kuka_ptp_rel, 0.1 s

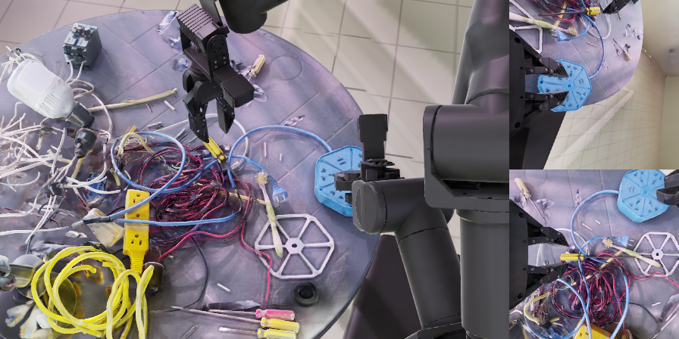R joints -64 -18 80 -65 22 -10 78, 479 -24 72, -8 6 -100, 56 83 0, 40. L joints 17 37 -47 -143 -6 59 -15, 187 -25 68, 29 -60 -74, -90 -43 -1, 33. Camera 66 798 1192, 22 -55 -80, -93 -37 0

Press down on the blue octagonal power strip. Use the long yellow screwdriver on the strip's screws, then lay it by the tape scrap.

R: PTP_REL {A1 0.28, A2 0.50, A3 0.29, A4 1.56, A5 0.21, A6 -1.54, A7 -0.99}
R: GRIP(39.1)
L: PTP_REL {A1 0.16, A2 0.03, A3 0.03, A4 0.83, A5 0.02, A6 -0.88, A7 0.15}
L: GRIP(31.9)
